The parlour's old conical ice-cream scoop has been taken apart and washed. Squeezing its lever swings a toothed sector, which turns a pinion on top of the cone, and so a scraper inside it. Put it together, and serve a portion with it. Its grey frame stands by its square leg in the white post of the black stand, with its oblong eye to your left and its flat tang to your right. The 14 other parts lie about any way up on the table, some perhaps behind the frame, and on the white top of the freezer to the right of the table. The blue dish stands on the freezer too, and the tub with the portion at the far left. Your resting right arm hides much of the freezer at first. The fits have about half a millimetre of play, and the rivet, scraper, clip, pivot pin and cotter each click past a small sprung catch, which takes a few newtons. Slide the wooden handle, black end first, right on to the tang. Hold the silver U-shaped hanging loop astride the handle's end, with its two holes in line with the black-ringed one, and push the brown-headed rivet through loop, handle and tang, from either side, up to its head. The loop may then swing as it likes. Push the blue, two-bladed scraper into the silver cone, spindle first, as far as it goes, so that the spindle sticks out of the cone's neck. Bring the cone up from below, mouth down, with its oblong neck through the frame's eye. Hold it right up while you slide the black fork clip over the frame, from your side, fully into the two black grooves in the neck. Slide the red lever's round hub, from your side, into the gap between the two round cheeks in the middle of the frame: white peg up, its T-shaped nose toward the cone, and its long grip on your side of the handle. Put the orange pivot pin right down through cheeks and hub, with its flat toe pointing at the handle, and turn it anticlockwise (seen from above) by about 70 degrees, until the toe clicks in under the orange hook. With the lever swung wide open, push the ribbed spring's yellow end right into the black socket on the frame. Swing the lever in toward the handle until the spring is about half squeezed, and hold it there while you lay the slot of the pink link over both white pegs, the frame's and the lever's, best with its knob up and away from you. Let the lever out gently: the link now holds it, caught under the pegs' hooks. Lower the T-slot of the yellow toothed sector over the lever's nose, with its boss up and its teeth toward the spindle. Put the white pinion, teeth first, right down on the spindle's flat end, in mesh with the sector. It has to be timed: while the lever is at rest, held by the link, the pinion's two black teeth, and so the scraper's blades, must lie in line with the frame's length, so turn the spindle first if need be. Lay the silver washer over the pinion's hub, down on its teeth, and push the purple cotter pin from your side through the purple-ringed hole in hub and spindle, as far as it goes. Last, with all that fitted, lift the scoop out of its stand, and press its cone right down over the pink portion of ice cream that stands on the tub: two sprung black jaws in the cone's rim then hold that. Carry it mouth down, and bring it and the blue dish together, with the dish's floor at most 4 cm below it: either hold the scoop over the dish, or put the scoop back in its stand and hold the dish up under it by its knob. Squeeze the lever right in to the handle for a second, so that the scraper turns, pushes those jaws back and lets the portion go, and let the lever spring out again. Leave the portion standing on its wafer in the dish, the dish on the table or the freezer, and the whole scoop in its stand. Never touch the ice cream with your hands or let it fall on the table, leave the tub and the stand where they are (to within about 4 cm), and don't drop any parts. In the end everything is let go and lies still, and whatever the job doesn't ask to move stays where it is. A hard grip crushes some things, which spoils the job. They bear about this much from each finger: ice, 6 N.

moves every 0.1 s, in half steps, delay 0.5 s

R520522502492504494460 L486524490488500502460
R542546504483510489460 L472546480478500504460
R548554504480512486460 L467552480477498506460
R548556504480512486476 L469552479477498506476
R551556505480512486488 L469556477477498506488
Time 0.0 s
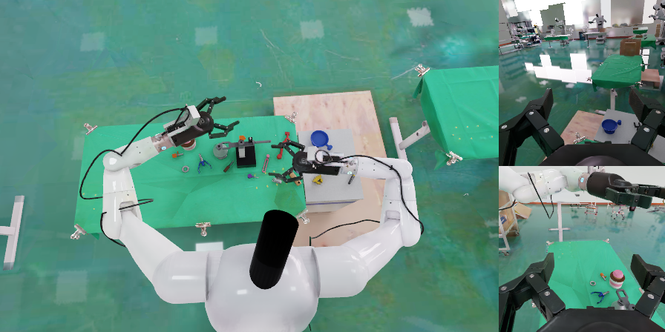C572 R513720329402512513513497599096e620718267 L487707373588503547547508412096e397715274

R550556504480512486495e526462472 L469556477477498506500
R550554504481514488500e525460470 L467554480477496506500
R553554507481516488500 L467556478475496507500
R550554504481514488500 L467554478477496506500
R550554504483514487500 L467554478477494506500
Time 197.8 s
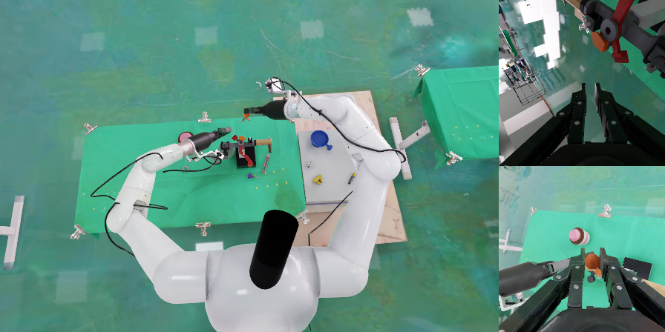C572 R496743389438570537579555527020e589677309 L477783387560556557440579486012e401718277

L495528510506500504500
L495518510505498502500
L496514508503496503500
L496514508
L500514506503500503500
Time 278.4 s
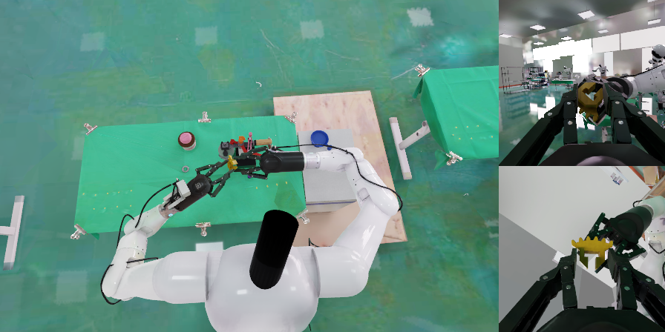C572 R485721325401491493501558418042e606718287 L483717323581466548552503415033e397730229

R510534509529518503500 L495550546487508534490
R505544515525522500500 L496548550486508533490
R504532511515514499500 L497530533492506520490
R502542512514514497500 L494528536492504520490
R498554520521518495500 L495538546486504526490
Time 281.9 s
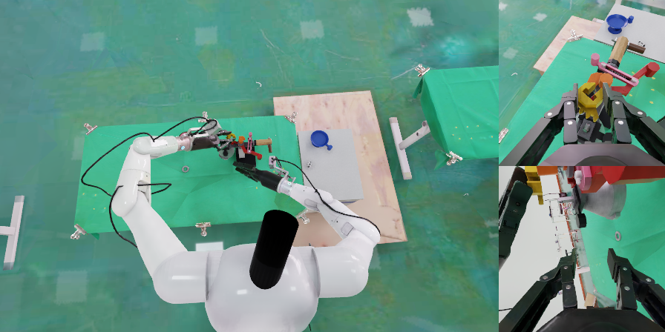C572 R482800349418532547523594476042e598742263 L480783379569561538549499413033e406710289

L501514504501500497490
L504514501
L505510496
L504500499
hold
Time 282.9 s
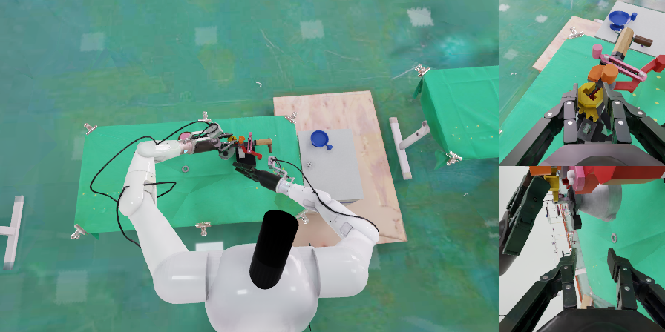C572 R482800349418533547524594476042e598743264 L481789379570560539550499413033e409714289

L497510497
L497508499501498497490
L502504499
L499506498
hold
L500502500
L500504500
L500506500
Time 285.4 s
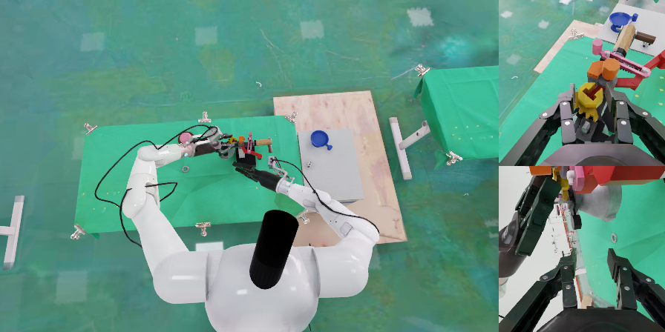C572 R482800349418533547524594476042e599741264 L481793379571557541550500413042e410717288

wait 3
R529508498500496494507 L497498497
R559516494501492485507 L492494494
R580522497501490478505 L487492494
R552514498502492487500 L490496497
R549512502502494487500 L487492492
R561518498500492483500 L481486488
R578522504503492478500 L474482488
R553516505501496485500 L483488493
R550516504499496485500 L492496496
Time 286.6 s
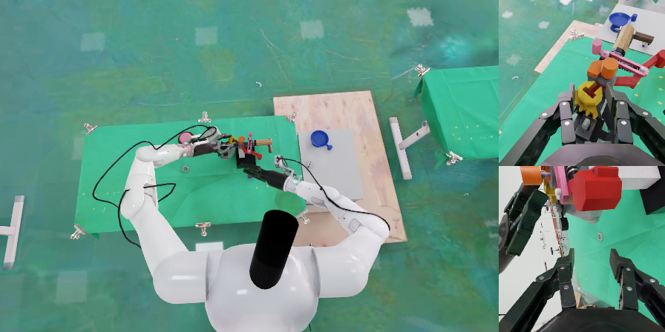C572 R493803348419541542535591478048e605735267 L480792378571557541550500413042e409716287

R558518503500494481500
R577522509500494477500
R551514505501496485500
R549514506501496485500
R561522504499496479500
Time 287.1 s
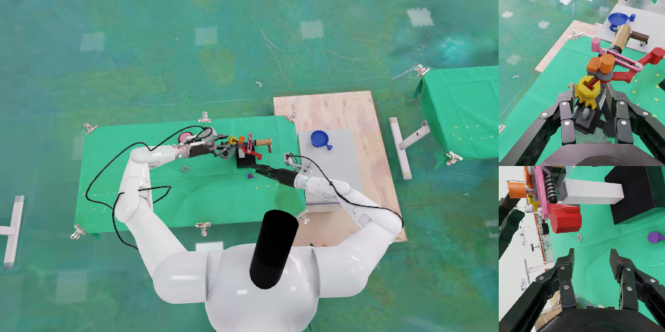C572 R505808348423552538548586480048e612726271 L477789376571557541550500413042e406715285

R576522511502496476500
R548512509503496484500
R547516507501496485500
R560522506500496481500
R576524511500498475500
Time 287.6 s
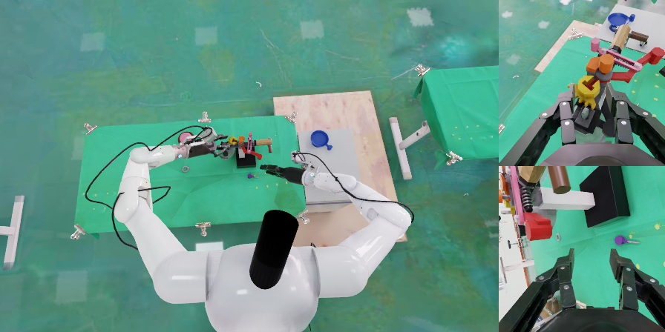C572 R520813349432564534562576481048e615718275 L476789376571557541550500413042e405715284

R549514508500498483500
R544512512503496484500
R561522510499496479500
R572524513500496475500
R541512509501498485500
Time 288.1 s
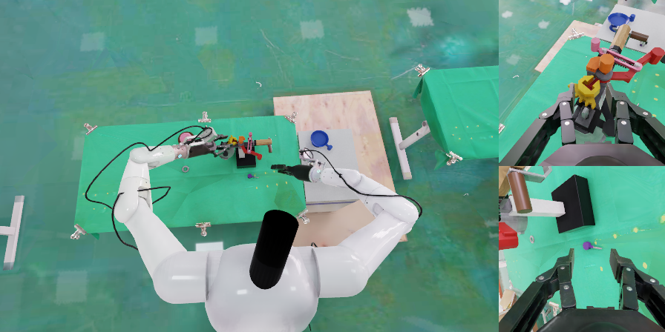C572 R535818351443576532575564483048e617711279 L476789376571557541550500413042e405715284

R541514509503496484500
R556522510501496478500
R567524515501496474500
R565524517501496472500
R567526516501494472500
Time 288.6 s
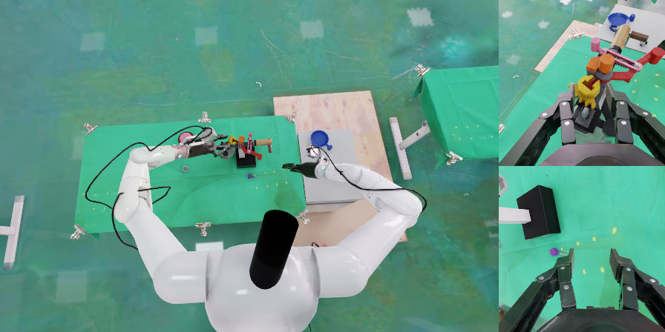C572 R548822353455583532585551486048e616705283 L476789376571557541550500413042e405715284

R557522516501494474500
R553522513502496476500
R546522511502492476500
R541520509501494478500
R531514508501496485500
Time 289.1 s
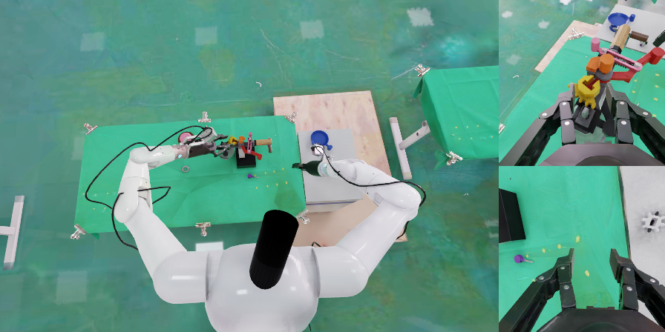C572 R564828357473591531594532488048e614701288 L476789376571557541550500413042e405715284

R524514508502494487500
R522516507502496487500
R516516503502496487500
R513516500500496489500
R511514500501496491500
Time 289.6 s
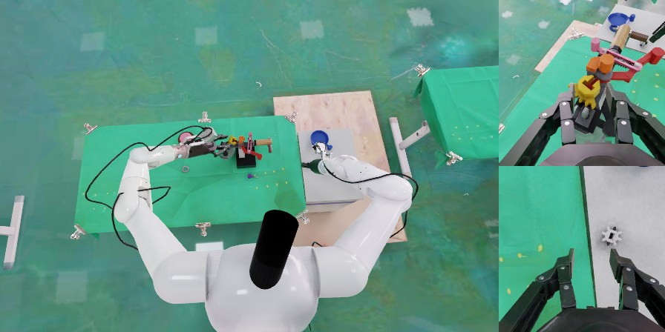C572 R575833359489594532599514492048e609700294 L476789376571557541550500413042e405715284

R511512502501496491500
R513512502501496491500
R509512501500498494500
R508508497
R505504496
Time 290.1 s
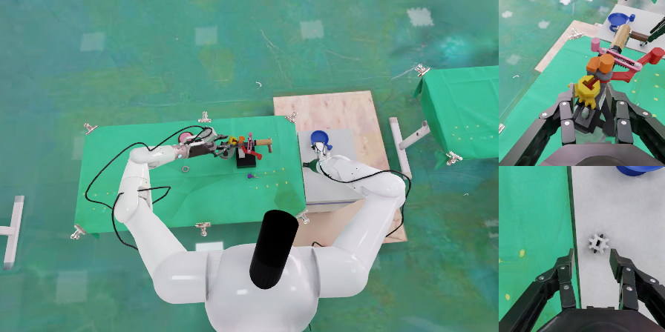C572 R579836362497594534600505495048e605702296 L476789376571557541550500413042e405715284

R505502496
R505502496
R503502497
R503502497
R504502499
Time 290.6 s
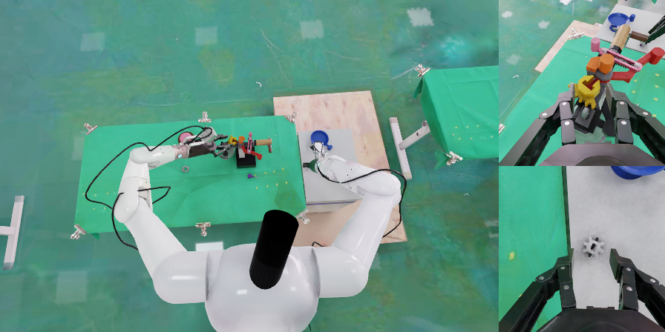C572 R580838362501594534600500497048e604703297 L476789376571557541550500413042e405715284

hold
hold
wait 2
R499512504
R501520508500498500500
R496518506
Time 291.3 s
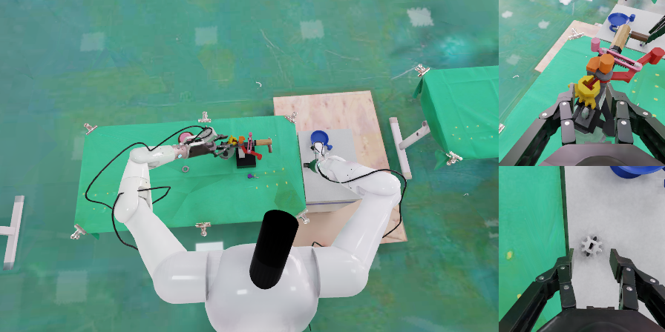C572 R581838362501594534600500497048e603704297 L476789376571557541550500413042e405715284

R496516506
R498514505
R496514506
R495510504
R493510505
R496510508
R494508506
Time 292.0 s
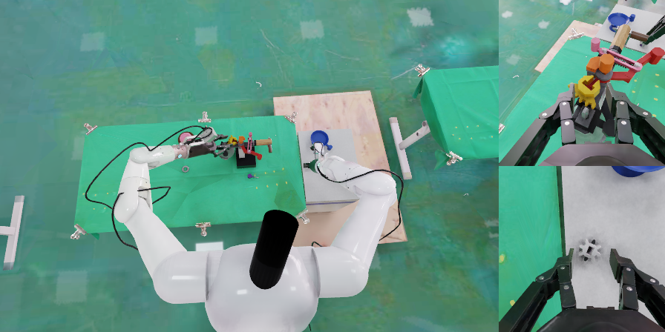C572 R582843363501594534600499498048e601707298 L476789376571557541550500413042e405715284

R493502505501498502460
R495498504501498502460
R497498503500500500464
R499498503502502499471
R499498503502500499471
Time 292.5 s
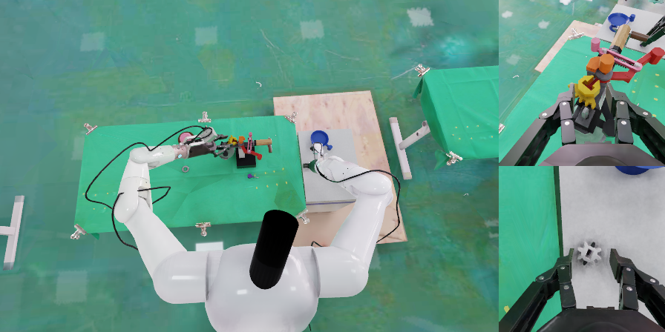C572 R582846364501594534600499498048e600709298 L476789376571557541550500413042e405715284

R498500501500498500471
hold
hold
hold
hold
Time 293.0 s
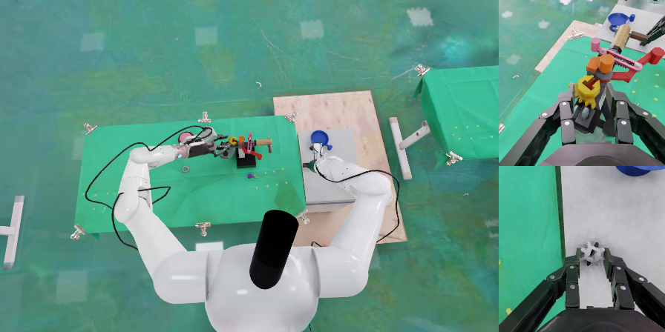C572 R581846364501594534600499499031e599709298 L476789376571557541550500413042e405715284

hold
hold
R497492499500498506490 L516484479488498489500
R497486499500498513490 L530468460477494478500
R506488500500504511490 L523476470486496486500
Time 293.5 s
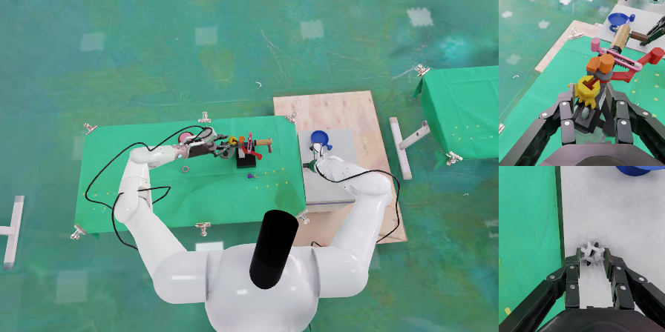C572 R581846364501594534600500498031e600709298 L476789376571557541550500413042e405715284

R503482503503504514490 L521480469485496486494
R492474501503500520490 L530470460476494479494
R492462494506502528490 L536464453472494476500
R488454491508502533490 L537466455471494478500
R485450488511502536490 L534468458471492478500
R478448486511506538490 L534470458471492478500
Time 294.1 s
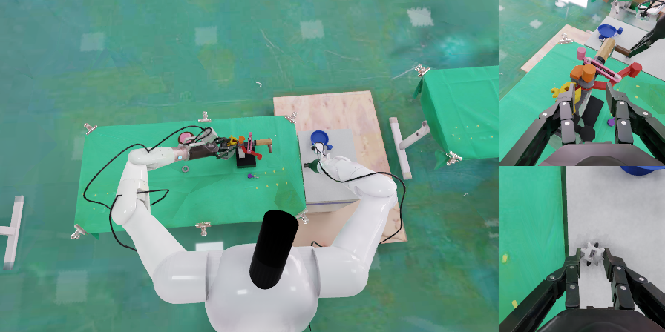C572 R579843364492594534600508501031e605708293 L481783370576553537553482417041e403715282

R476448481513506536490 L530474460470492481500
R470446481515504535490 L532472463470492481500
R467446480514504533490 L530478466471492483500
R463448479516504533490 L527480469471492483500
R478468486509502520490 L517488483481496490500
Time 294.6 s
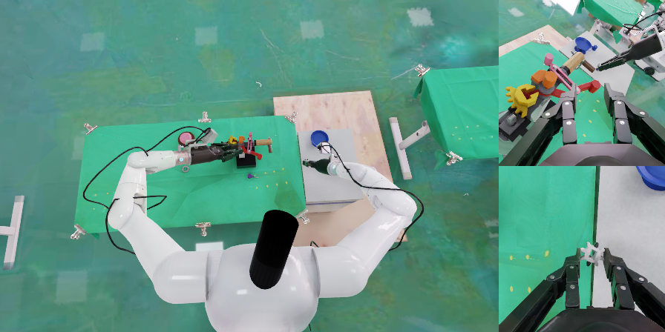C572 R572831363465584542593536507031e616711279 L491775358584544530551450430037e401716279

R478470485509504520490 L516490484482496491500
R464450489517502524490 L521486480474492486500
R469466483509504520490 L517488483481494490500
R467466484509504520490 L514494485482494491500
R459450487517502524490 L518490485476492487500
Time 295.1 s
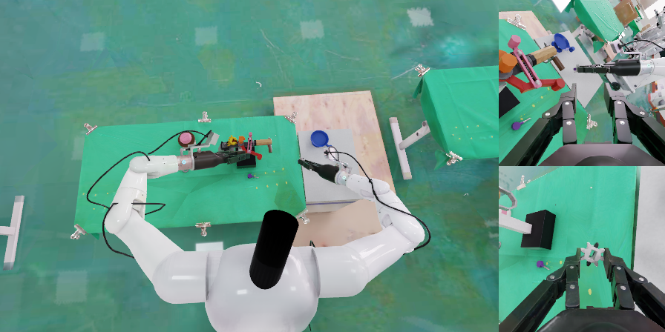C572 R564818359446566552581557513031e621718262 L497769351589538526546427449037e399716275

R462460484512502521490 L516494486480494490500
R462460484512504521490 L515494488480494492500
R457448486516504522490 L515492488477492489500
R458458483512502521490 L513496489481494490500
R459456485514502521490 L512498492480492492500
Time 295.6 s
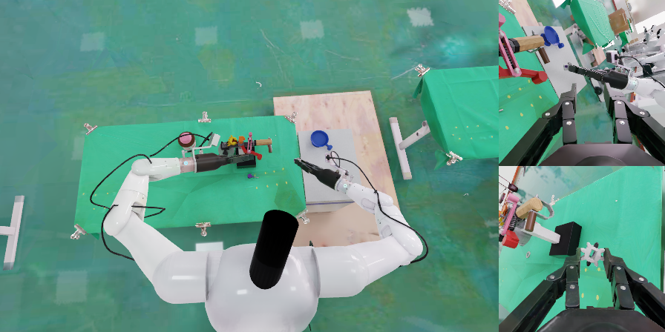C572 R556806357436547561570568521031e620724253 L502765347591534524540414469037e398717274

R457448486516504522490 L514496493477490489500
R455452482514504523490 L512496492480492490500
R456452484514504521490 L511500494480492490500
R454446484514504523490 L511498496480492490500
R452446483514504523490 L511502496478492491500
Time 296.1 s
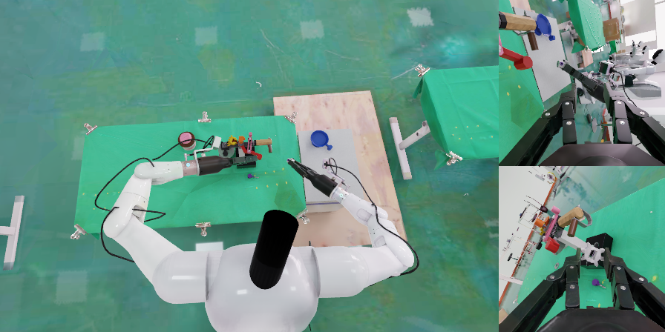C572 R546795353431527567558576529031e615732245 L506763345592530525534407488037e397718271

R454448484514504521490 L512500498478492493500
R454446484514504521490 L510502499480490492500
R456448484516504520490 L508502499482492491500
R471466489509504514490 L506504498487494494500
R476474493506504511490
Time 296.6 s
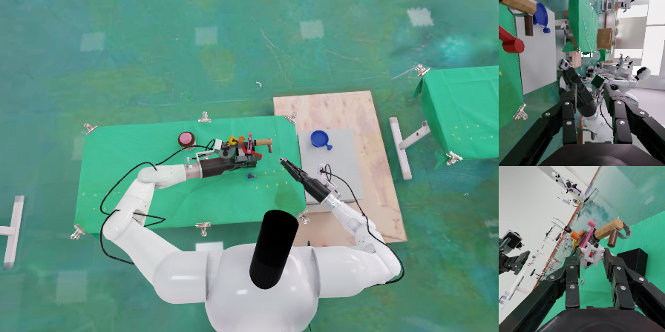C572 R535782349431505572545581538031e607740239 L509763344593527526525404509037e397719269

R479472495508504510490
R476472492508502510490
R483478493505502509490
R488482496505502507490
R490486497
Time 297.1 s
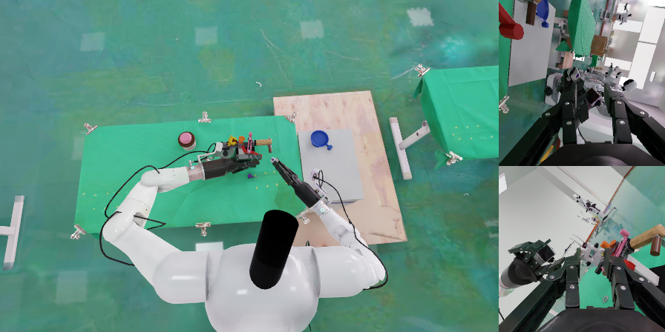C572 R526772346433489574536582545031e598746235 L511763343593525529519404523037e397720268

R490488497503502503490
R493488498504502505490
R492488496502502506490
R491486499504500505490
R496492499
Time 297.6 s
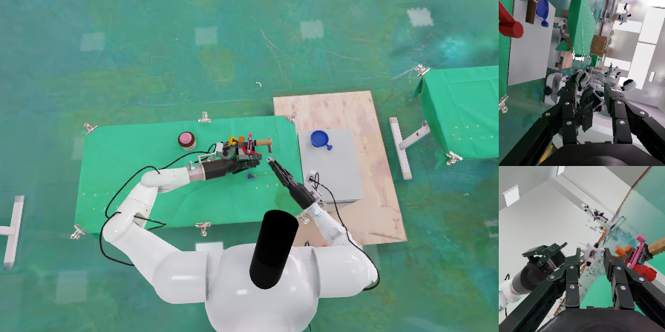C572 R521767344435481574531582548031e594749234 L511763344592525529519404523037e397720268

R498496501
R497496499
hold
hold
hold
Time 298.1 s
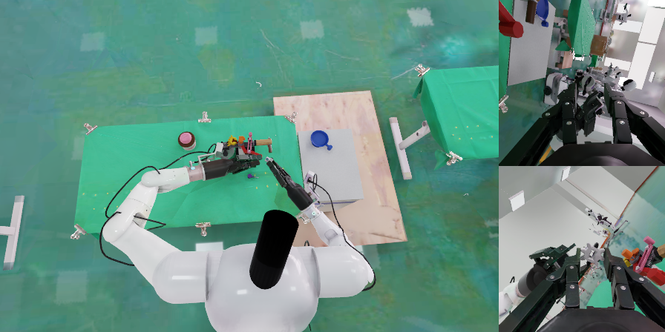C572 R520765343436477574529582550031e591750233 L511763343592525529519404523037e397720268

L512504504
L522508507
L523506505502498499500
L519504506
L517504505
L517502505
L514502504
L514502504
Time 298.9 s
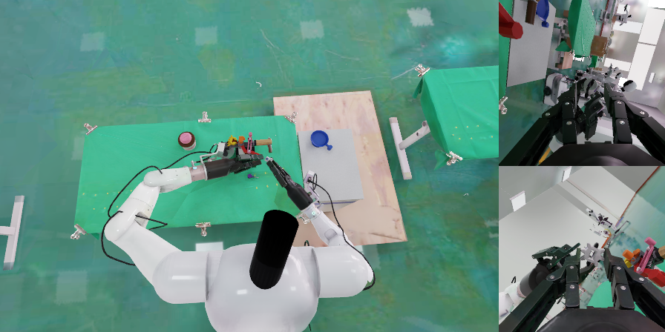C572 R519764343436477574529582550031e591750234 L513764345592525530518404523037e398721268

L516502503
L514504504
L509500501502500499464
L504500501500500500464
L502500499500500500476
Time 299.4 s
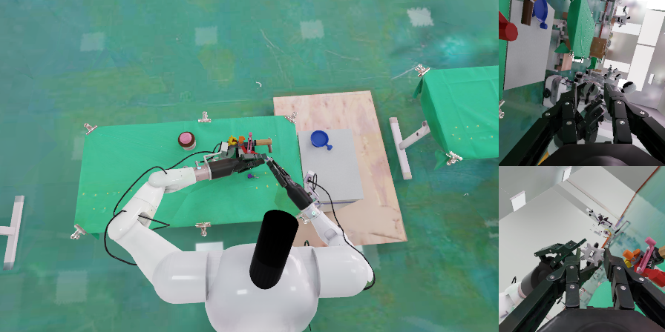C572 R519764343436477574529582550031e591750234 L516765346592525530518404523037e399723269

L502500499501500502481
L502500499501500502481
L501500497500500500481
hold
hold
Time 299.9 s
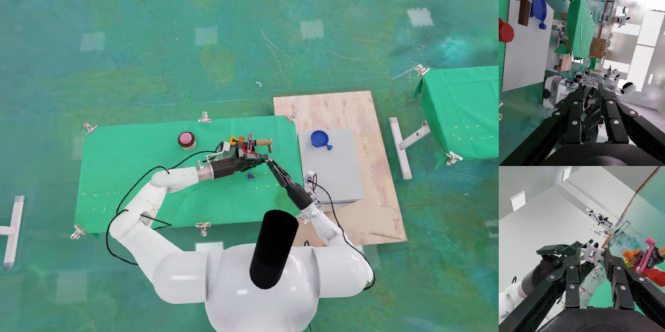C572 R519764343436477574529582550031e591750234 L518765346592524531518404523020e400723270

hold
hold
R499500498500500500514
R499500498500500500510
R500500500500500500507
R501504502
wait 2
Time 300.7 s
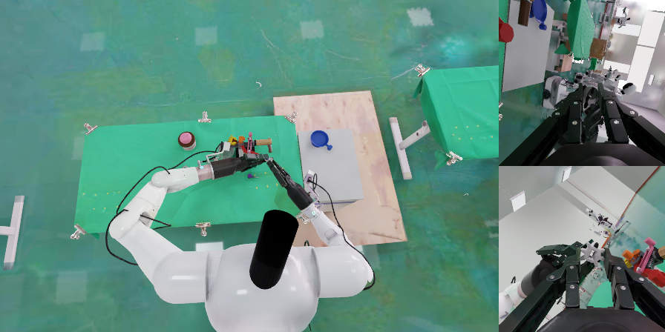C572 R520764343436477574529582550031e591750234 L518765346592525531518404523020e400723270

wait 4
R506502494
R512504485
R521508476
R530510470
R502526482496508495500 L474508518513500508490
R471542497494514489500 L450514533525498517490
R468536499495512493500 L454512531518496515490
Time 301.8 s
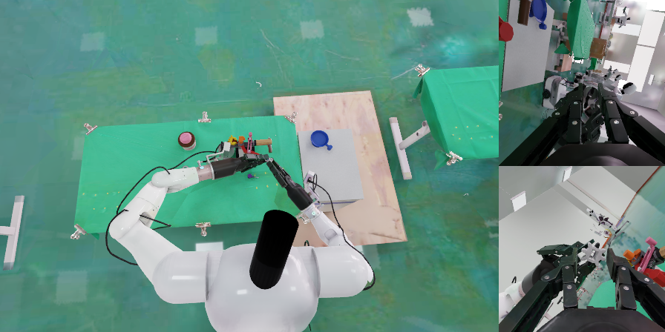C572 R520764342436477573528582550039e591750233 L518765346592525531518404523020e400723269

R464534506494506494500 L461508527517498513490
R454538514493500492500 L460506525520500514490
R450538514493498492500 L455510529518500515490
R448538514493498492500 L457510528521500516490
R442538516493498492500 L457510528521500518490
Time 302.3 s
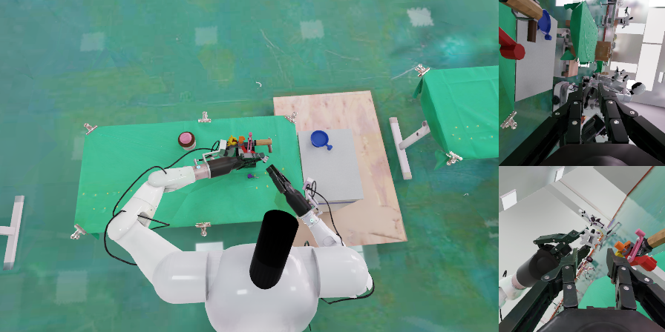C572 R518772338440482578536581546039e588751227 L511767350589529535526404513020e398722269

R446536515495498491500 L461510527519500517490
R444534516495498491500 L463508526521502516490
R442536516493496492500e488508521 L461510527521502518490
R444534516493496492500e492506524 L462510524517502517490
R449534518491498493500 L464508523519504517490
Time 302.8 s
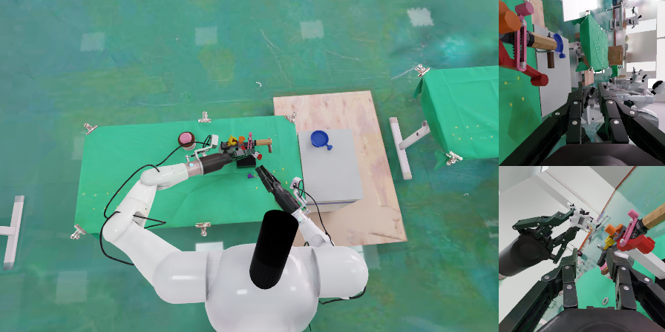C572 R506782342439492579542581541039e583753227 L501770356585534540539408495020e396719268

R445536517491498493500 L464508523519504519490
R445534517493496492500 L467510520517504517490
R445534517492496490500 L469508521517506517490
R443536518490498491500 L469510520517506519490
R444532516491498493500 L473508520517506517490
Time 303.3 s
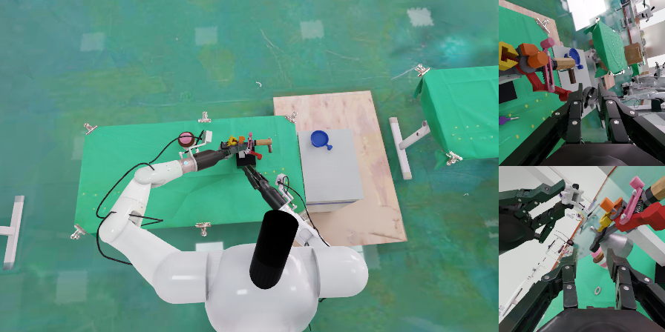C572 R493792346437503577548580537039e578755231 L492772362581539544552417478020e395717268

R445532517490496491500e477506531 L474510518517506517490
R443536518490496489500e477504536 L474508518517508519490
R445532519490498491500 L476506517517508517490
R467514509494498496500 L474510518518510521490
R489502504 L472516516519514525490
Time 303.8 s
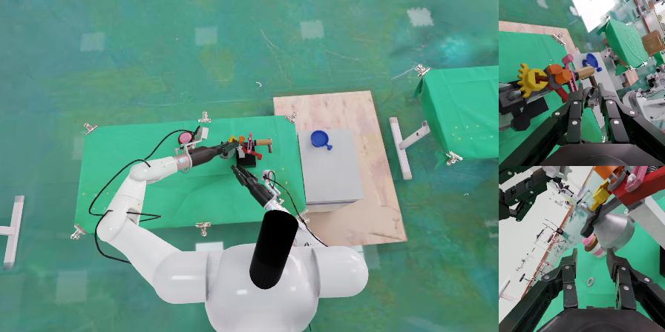C572 R479802350435514575554578531039e571757236 L484775367576545546563432463020e394715270

L474512518522516526490
L479514514519516525490
L489510506512512515490
L491508505512512515490
L491508505515514518490
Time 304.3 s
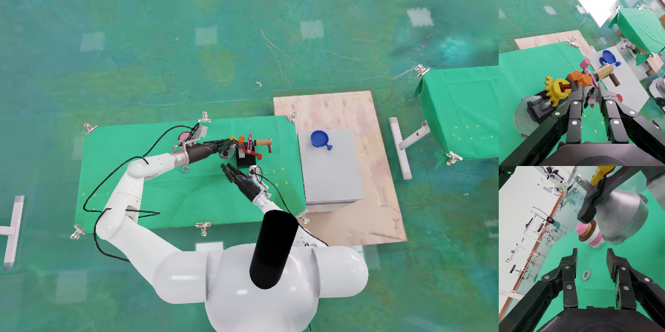C572 R469808353435523572558576528039e566758242 L477777372571551548570452447020e394713272

L492506507512512515490
L495510504512514515490
L493512505514518521490
L497508503510514516490
L499506503512516515490
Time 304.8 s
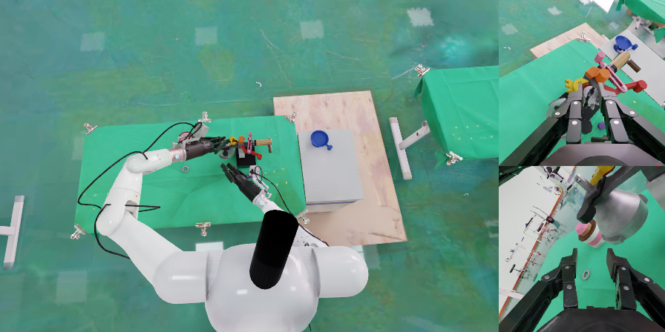C572 R469808353435523572558576528039e567758242 L473780374567557547569474433020e395711275

L498512501514522521490
L502508499509514514490
L504502501503504503490
hold
hold
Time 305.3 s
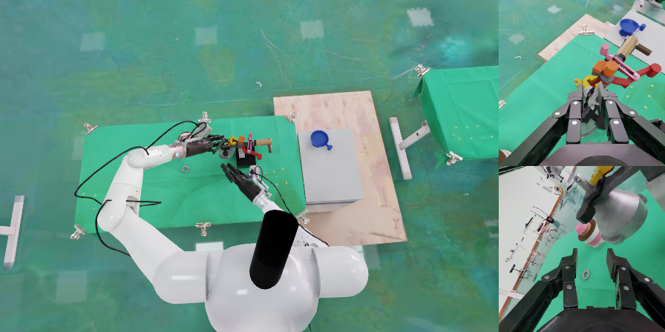C572 R469808353435523572558576528039e567758242 L471782375565562545562492422020e397709278

hold
hold
L500504500500504500490
L500508500502506499490
L504508501501506497490
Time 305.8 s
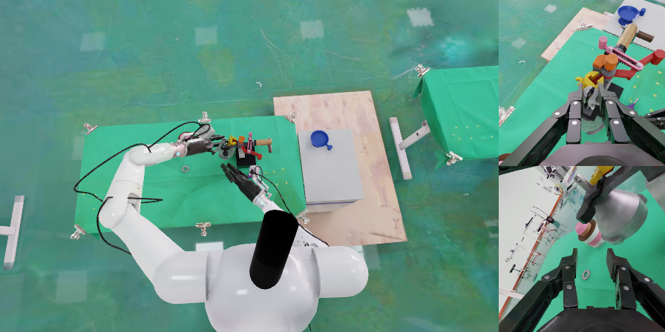C572 R469808353435523572558576528039e567758242 L471783375564564543557499418020e398709280

L506508498501506496490
L504508499
L504502501
L504502501
hold
L503502501
hold
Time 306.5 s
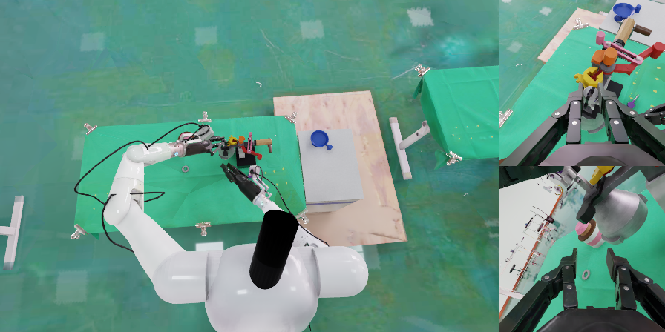C572 R469808353435523572558576528039e567758242 L471786375566563541553499415020e400710282

L502504499
L502506499
L502510499
L503510501
L503508501
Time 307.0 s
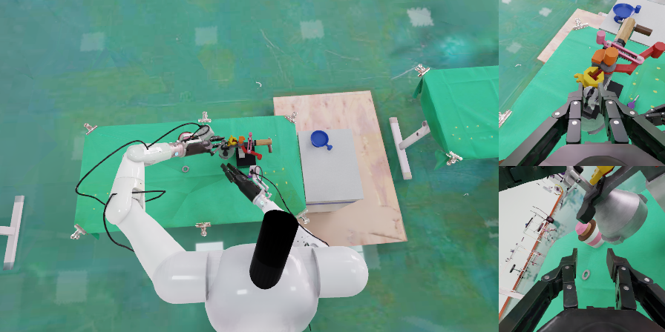C572 R469808353435523572558576528039e567758242 L471787375567563541553499415020e401711283

L503506501
hold
hold
hold
hold
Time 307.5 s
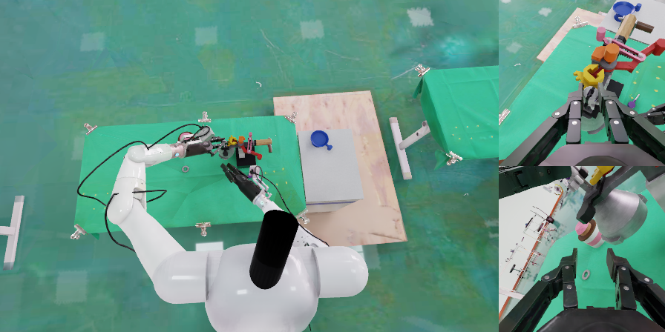C572 R469808353435523572558576528039e567758242 L471789375567563541553499415020e402712283

L502502499502494499490
L500504500504490501490
L497506497503490501490
L497506497503492501490
L497508497
L497510497
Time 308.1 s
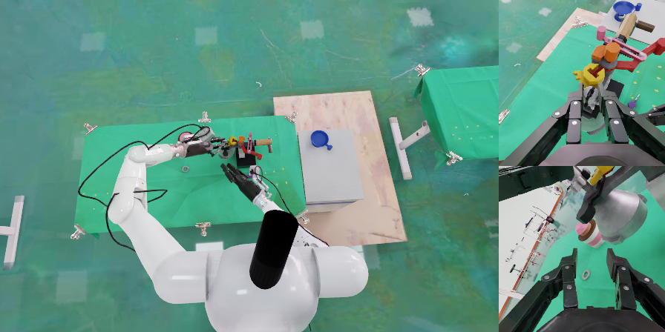C572 R469808353435523572558576528039e567758242 L472789375566562542554499416020e401713282

L497510499
L498512501
L500510500
L500508500
L502506499
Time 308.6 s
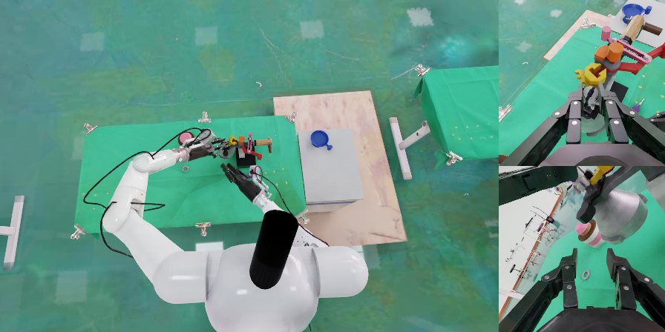C572 R469808353435523572558576528039e567758242 L472790375564561547559501419020e398715276

hold
hold
hold
L499502498500500500514
L499502498500500500510
